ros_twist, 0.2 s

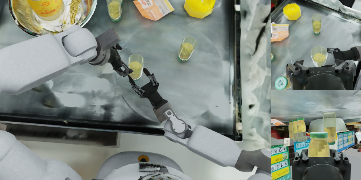R 469 81 140, 77 64 -1, -64 77 7, 62. L 454 105 293, 24 -40 -88, -86 -51 0, 93. Camera 93 45 1263, 25 2 -97, 9 -100 0

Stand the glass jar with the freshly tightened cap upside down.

right_twist: {linear: {x: 0.005, y: -0.006, z: 0.000}, angular: {x: -0.08, y: -0.07, z: -0.02}}
right_gripper: {position: 0.020}
left_twist: {linear: {x: -0.003, y: -0.004, z: 0.001}, angular: {x: 0.01, y: 0.02, z: 0.05}}
left_gripper: {position: 0.095}
